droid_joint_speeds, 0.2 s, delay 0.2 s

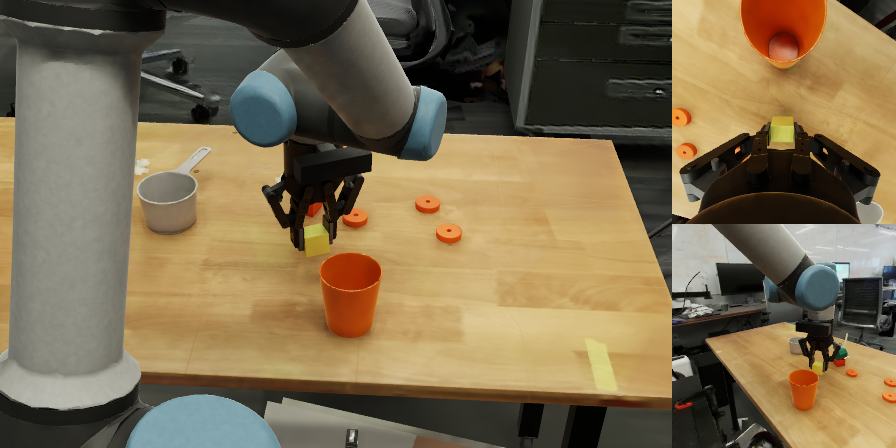R joints -195 -71 115 -134 -90 136, 533 -5 56, -1 1 -100, -48 88 1, 32. Camera -432 -143 757, 81 9 -58, 11 -99 0

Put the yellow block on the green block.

[0.08, 0.13, -0.43, 0.30, 0.00, 0.08, 1.00]
